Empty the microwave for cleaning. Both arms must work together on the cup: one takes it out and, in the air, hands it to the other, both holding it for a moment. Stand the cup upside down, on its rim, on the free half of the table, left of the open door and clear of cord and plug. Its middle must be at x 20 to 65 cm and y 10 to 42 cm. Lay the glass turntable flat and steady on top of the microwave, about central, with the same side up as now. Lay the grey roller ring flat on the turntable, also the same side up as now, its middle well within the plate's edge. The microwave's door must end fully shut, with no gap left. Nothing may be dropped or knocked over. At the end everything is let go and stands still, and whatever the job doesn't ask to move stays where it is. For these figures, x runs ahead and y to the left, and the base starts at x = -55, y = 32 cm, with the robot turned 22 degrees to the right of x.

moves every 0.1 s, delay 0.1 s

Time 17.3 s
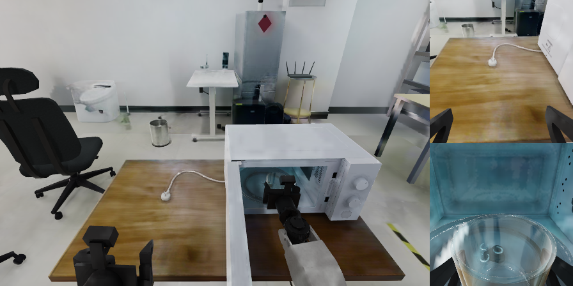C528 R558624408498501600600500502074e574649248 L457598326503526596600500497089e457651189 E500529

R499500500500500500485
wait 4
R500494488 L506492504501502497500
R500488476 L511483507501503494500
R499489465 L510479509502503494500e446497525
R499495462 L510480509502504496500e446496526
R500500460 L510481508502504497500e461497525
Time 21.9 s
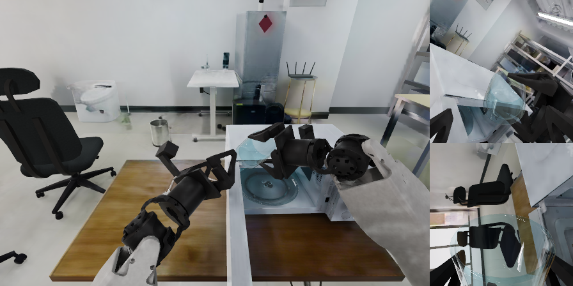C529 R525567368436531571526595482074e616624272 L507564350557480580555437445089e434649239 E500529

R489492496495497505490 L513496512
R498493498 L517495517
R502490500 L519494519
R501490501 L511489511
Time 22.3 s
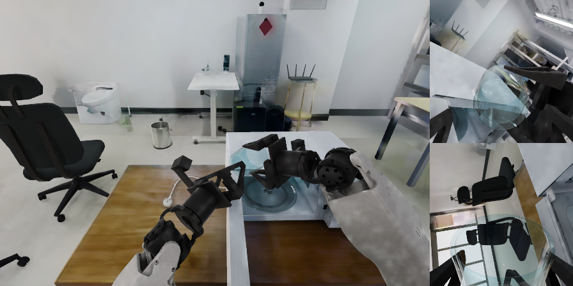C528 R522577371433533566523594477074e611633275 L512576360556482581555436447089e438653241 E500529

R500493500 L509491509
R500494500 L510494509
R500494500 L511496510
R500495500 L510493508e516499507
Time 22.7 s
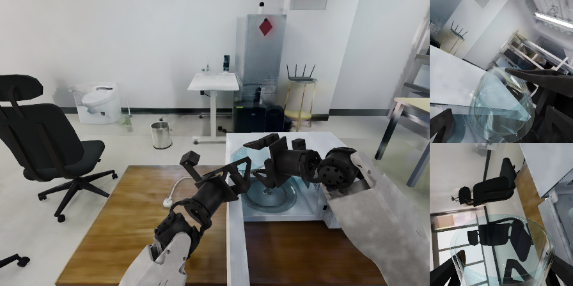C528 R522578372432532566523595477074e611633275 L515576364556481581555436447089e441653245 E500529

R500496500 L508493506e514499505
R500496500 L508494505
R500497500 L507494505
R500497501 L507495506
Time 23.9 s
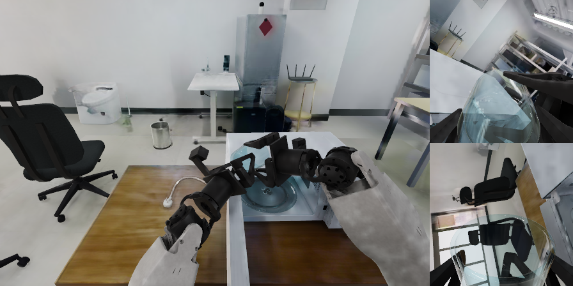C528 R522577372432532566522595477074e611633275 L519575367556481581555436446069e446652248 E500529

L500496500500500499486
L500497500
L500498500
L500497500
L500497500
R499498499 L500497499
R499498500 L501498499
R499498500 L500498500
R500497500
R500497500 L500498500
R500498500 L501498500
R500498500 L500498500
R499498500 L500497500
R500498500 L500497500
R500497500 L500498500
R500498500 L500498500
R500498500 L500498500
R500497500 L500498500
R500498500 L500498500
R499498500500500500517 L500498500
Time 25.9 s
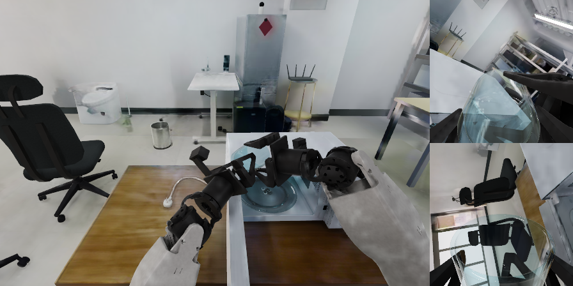C528 R522577372433532567523595477074e611633275 L519575367556481581555436447069e446652248 E500529

R500498500500500500517 L500498500
R500498499500500499514
R501501499 L500497499
L500497499
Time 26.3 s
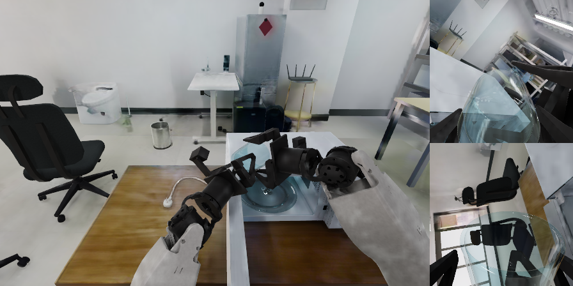C528 R522576372432531567522595479088e611633275 L519576367556481581554435447069e446653248 E500529

L500497499
L500498499
L500498500
L500498500
R510495490 L489498490
R520490480 L477499480
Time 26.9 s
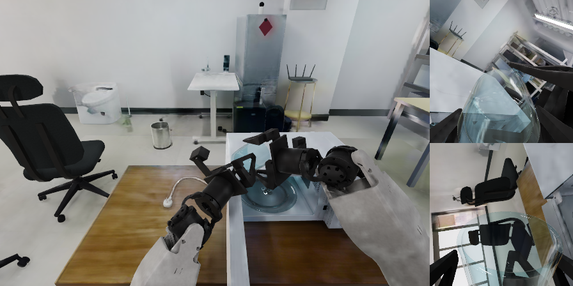C528 R522576371432531567523595478088e612632274 L519575367556480581554435446069e445652247 E500529

R528487473 L469499474
R519492481 L476505484498499502490
R516505485499504501490 L475503493495499505490
R519517486500509501490 L469501497492499509490
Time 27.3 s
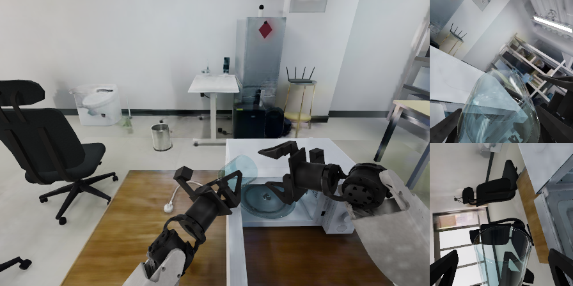C529 R529585361435531569522595478085e612642257 L508588357558483580553434447069e433658235 E500529

R519519487500509501494 L468498498493499509490
R515530492499509501485e512505464 L470502503493499509490e483491503
R513533499501511501485e507507464 L474506506491500509490e487492507
R513537500502512500492 L473504508491499509490
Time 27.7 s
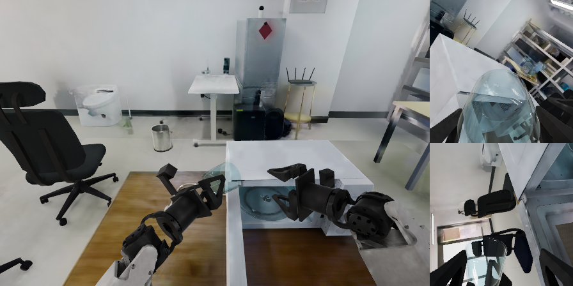C529 R538591359445527579517596479063e616642245 L498587358558500582562435456069e429651234 E500529

R506530497500508500500 L479497507495499506490
R504529497500508502485 L479497507495499507490
R509529500502510502484 L475501508492500509490e467481515
R511534501502512502491 L470502510491500510490e456474517
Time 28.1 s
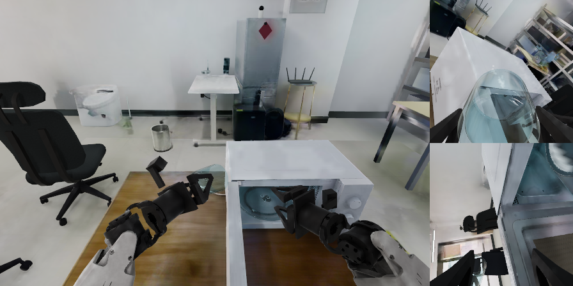C529 R541602359455523586513597481046e616646234 L491588360557513581567436463069e424648238 E500529

R507530499499508501500 L472498510495498509490
R504530501499509502485 L473500509495498509490
R506531505502512502485 L476505507492500509490e459471511
R505537507502514502492 L473507509490500510490e449462513
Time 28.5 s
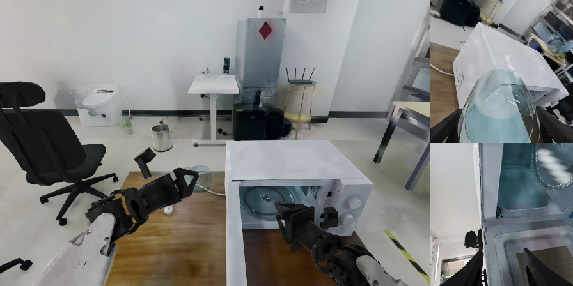C529 R543613360465522591510598480035e612648226 L482589362555524580573439468069e413642243 E500529

R499530501499507501500 L473502509494498509490e449462510
R498526504499506501500 L470502510495497510490e454462509
R501527510500508500500 L474506508493498510490
R500533514500509500500 L474511509491499510490
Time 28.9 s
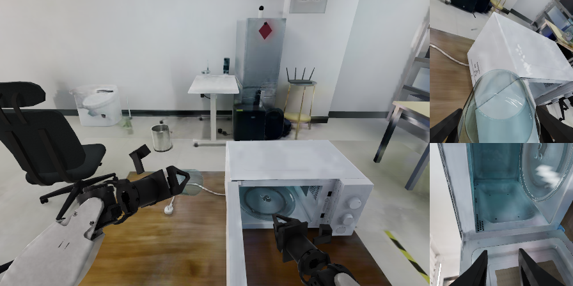C529 R545626363479520596506598481030e605652221 L475593365551540576580445475069e398631247 E500529

R494528508498505501500e476506494 L480506507494499507490e466464506
R495522510500506501493e473506497 L481507507494499507490e462458506
R494524514501507501493 L477511506493499510490e461455506
R491532517500508501495 L470513510492497512490
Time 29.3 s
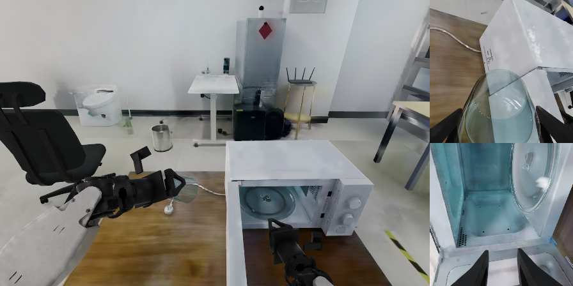C529 R542636367486519597503598481024e596655220 L471599365549552570584449479069e389621250 E500529

R491526512498505500500 L474506510495496509490
R492519513500506500500 L484510507494499507490e480469506
R492520516501507500500 L487519504492500508490e478465506
R491529520500509500500 L477520507491498511490
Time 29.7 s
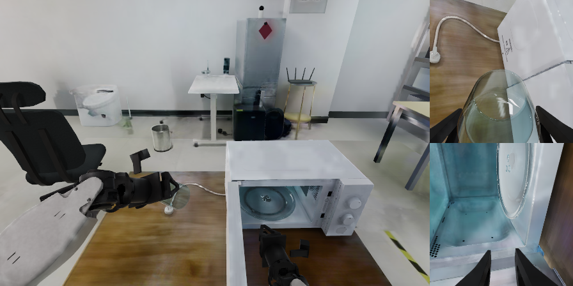C529 R539647372495520598502598480024e587657222 L468608366543565563589456484069e383613253 E500529

R489523512499505501500e470501505 L474506511496496508490
R493508505e481500501 L483512508495498507490e490476508
R499497502 L487527504491499510490e490475510
R504497501 L481527506490499511490
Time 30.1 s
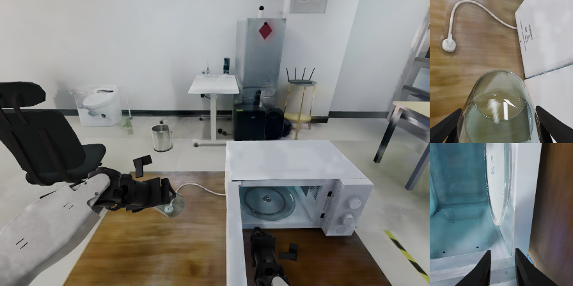C529 R535654375499522598500598478024e580658224 L464617368534575556593465490069e380606256 E500529

R503498501 L476520511492497511490
R502498500 L479521511492497511490e499483515
R502498500 L487525507491499509490e495474516
R502498500 L489527506490500509490
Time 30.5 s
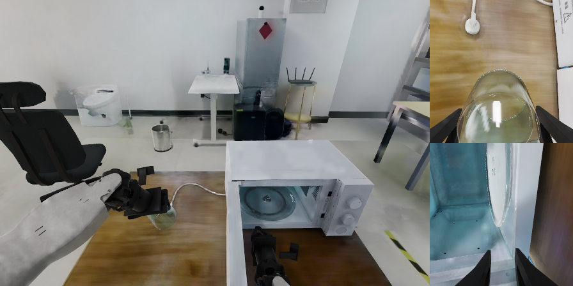C529 R536654376500522598500598478024e580658224 L459630369522586546597478495069e379601261 E500529

R501497501 L479524511490498512490
R500498500 L473518514492496512490e493450525
R500498500 L471526513490496514490e496448529
L471535512487496516490e502444536
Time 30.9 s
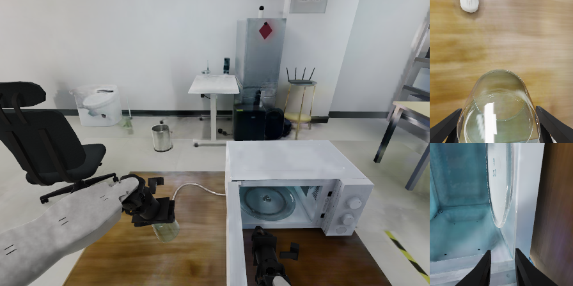C529 R536654376500521598500598479024e580658224 L457639371515592537599485496069e379593268 E500529

L471536512487496516490e505441539
L473541512489497514490e507451534
L475542513492497512490e508461530
L480541513495497509490e510472525
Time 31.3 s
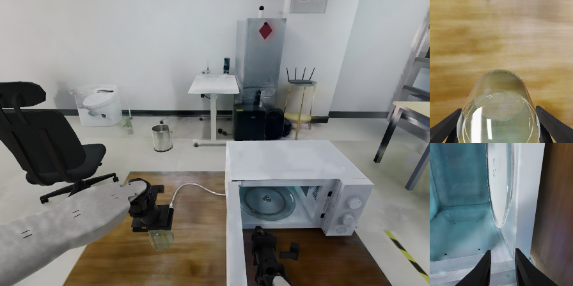C529 R536654376500521598500598479024e580658224 L452649371506596528600495498069e379585274 E500529

L487531511497498506490e509481519
R500499506 L491516510499499504490e506489512
R500501511 L496500509
R500501512 L498498506
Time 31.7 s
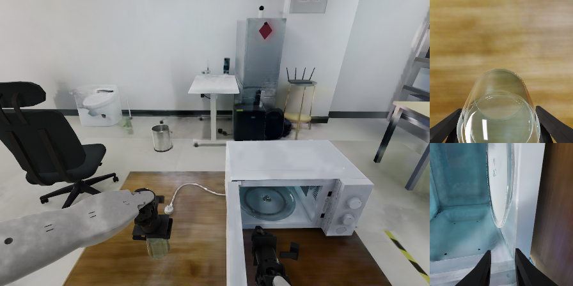C529 R536654376500521598500598479024e579657224 L450659372501597525600500499069e381580279 E500529

R500499512 L497501502
R498498510 L498502502
R498500509 L498502501
R499500508 L498503501
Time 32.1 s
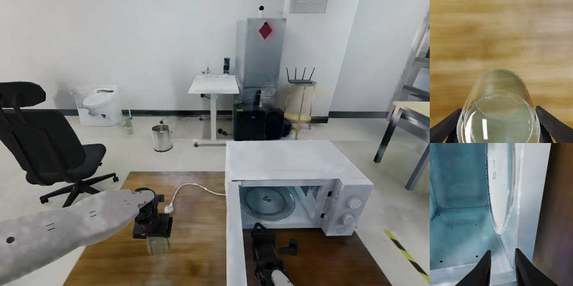C529 R537655381500521598501598479024e579657228 L450660373500597526600500499069e382580279 E500529

R499499508 L498503501
R499499506 L498502501
R498498504
R499498502
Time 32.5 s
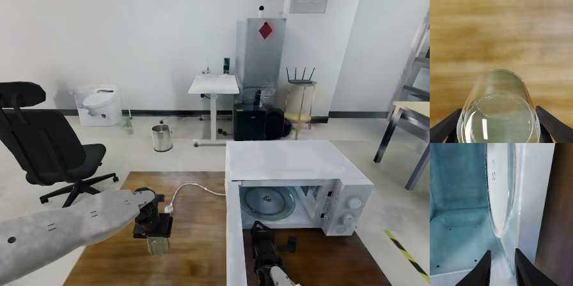C529 R537656383500521598501598479024e578657229 L450660374500597526600500499069e382580279 E500529

R499498501
R499498500
R499498500
R499498500
R499498500
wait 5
R500498500 L500498500
R500498510 L500498500500500500522
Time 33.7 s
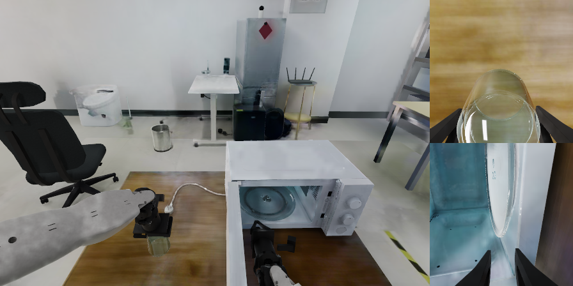C529 R537656383500521598501598479024e577657231 L450660374501597526600500500069e382580279 E500529

R500498520 L500498500500500500522
R500496524 L500498500500500500518
R501494522 L501497499
R500499513 L501483499
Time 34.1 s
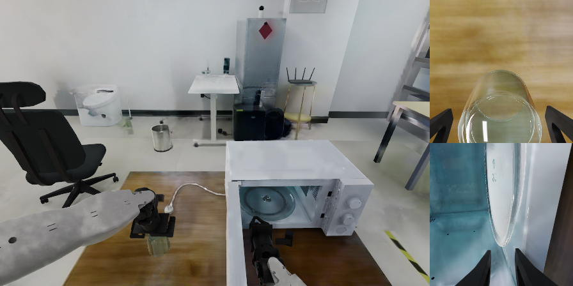C529 R537656390500521598500598479024e576656235 L449660374500596526600500500089e382580279 E500529

R500504505 L500472500
R500503500 L499469500
R500503499 L495474505
R500502499 L491479503
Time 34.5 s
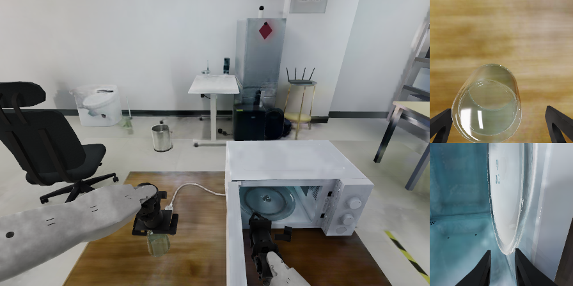C529 R537656392500521598500598479024e575656238 L453652374502597526600499498089e382578280 E500529

R500502499 L490482500
R500502499 L490483500
R500502499 L492483501e494483498
R500502499 L492485501e494483499
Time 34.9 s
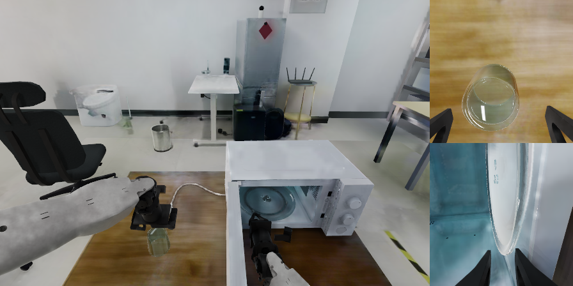C529 R537657393500520598501598480024e575656238 L452649373501597525600500499089e381576280 E500529

R500502499 L492483503
L493483503
R500501499 L492485501
L492487500
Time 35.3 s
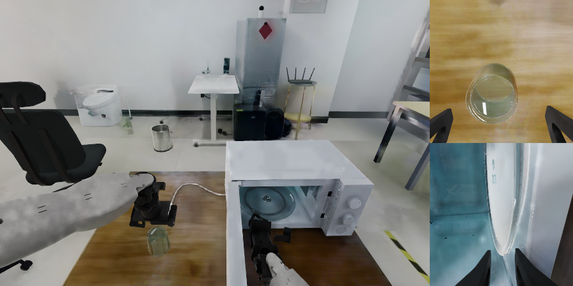C529 R537657393500521598501598479024e575656238 L452646373501597525600500499089e381573280 E500529

L492490501
L492495500
L492502496
L492501497
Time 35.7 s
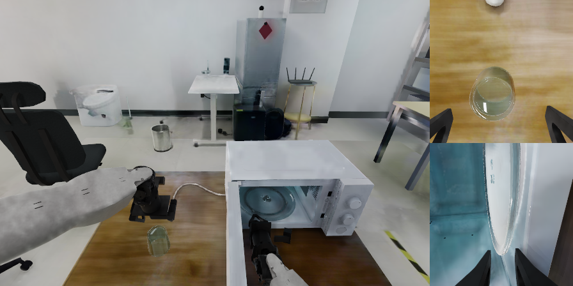C529 R537658392500521598501598479024e575656238 L452642375501596527600499499089e380573280 E500529

L492498499
L493497499
L496497500
L499497500
